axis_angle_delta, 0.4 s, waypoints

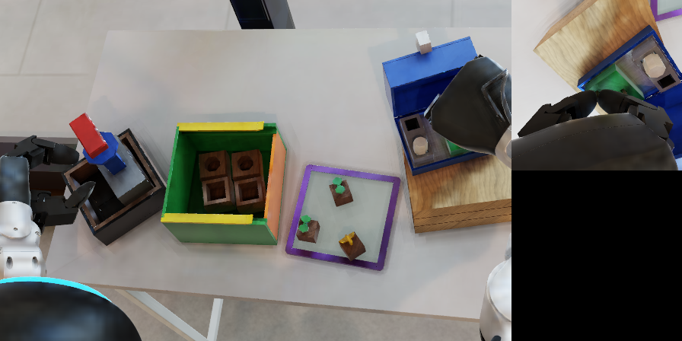R 391 -228 104, 26 -12 -96, 40 91 -1, 2, tips -19 85 124, -17 92 119, -51 43 53. L 336 242 94, 55 -61 -57, 78 63 7, 35, tips 20 58 127, 16 95 125, 47 33 51. Camera 1 -199 854, 40 25 -88, 12 -97 -23

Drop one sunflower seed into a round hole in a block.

right position: -1.1 2.5 3.3; rotation: 0.30 0.95 -0.02 3.0; gripper: 0.0; index: 0.0 0.0 0.0
left position: 0.0 0.0 0.0; rotation: 0.89 -0.43 -0.16 0.1; gripper: 4.1; thumb: 0.0 0.0 0.0; index: 0.0 -0.1 0.0
